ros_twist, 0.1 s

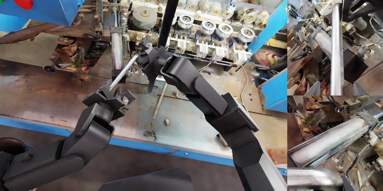R 576 1 339, 71 53 -46, 68 -69 24, 14. L 471 99 348, 90 -34 -28, -44 -62 -65, 34. Camera 230 88 766, 42 -16 -89, -18 -98 9

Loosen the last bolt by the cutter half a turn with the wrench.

right_twist: {linear: {x: -0.001, y: -0.010, z: 0.018}, angular: {x: 0.09, y: -0.04, z: 0.00}}
right_gripper: {position: 0.000}
left_twist: {linear: {x: -0.001, y: 0.008, z: -0.009}, angular: {x: 0.00, y: 0.09, z: 0.00}}
left_gripper: {position: 0.042}
